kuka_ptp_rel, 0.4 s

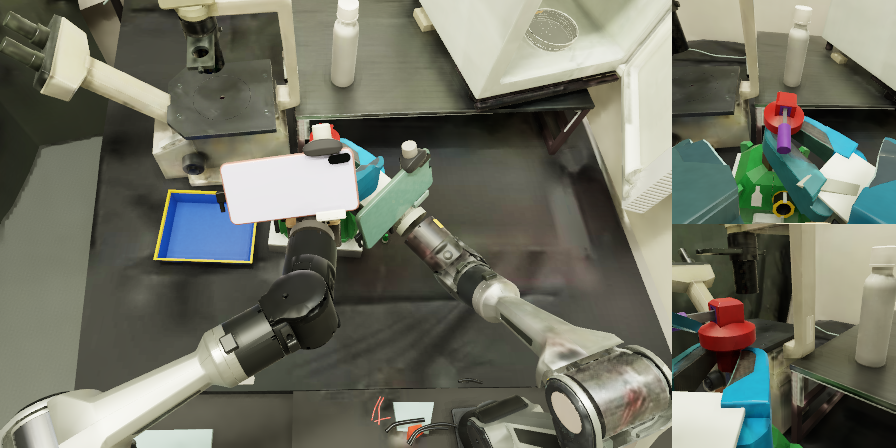R joints 15 85 -35 -28 -53 158, 439 -56 240, 83 55 3, 55 -83 -1, 19. L joints -63 94 -89 65 60 56, 388 -47 290, 91 -17 -37, -14 -98 11, 10. Camera -2 10 846, 45 -10 -89, -12 -99 5

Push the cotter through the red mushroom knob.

R: PTP_REL {A1 1.03, A2 -0.36, A3 0.27, A4 1.45, A5 0.52, A6 -0.75}
R: GRIP(12.5)
L: PTP_REL {A1 -0.35, A2 0.81, A3 -1.12, A4 0.02, A5 1.04, A6 2.41}
L: GRIP(3.0)
